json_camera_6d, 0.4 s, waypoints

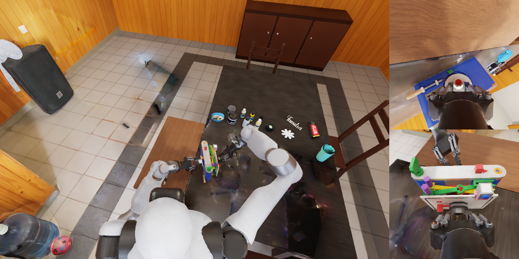R 162 199 1260, -52 59 62, -11 -77 63, 36. L 33 209 1246, 77 -6 64, -20 -97 16, 26. Camera 1162, 2 -63 -77
{"right": {"position": [0.162, 0.199, 1.260], "rotation": [-0.846, -0.261, -0.464, -0.110, -0.767, 0.632], "gripper": 0.036}, "left": {"position": [0.033, 0.209, 1.246], "rotation": [-0.607, 0.246, 0.756, -0.198, -0.968, 0.155], "gripper": 0.026}}

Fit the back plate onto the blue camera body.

{"right": {"position": [0.162, 0.199, 1.260], "rotation": [-0.847, -0.261, -0.464, -0.109, -0.768, 0.631], "gripper": 0.000}, "left": {"position": [0.034, 0.212, 1.251], "rotation": [-0.630, 0.241, 0.738, -0.192, -0.969, 0.153], "gripper": 0.000}}
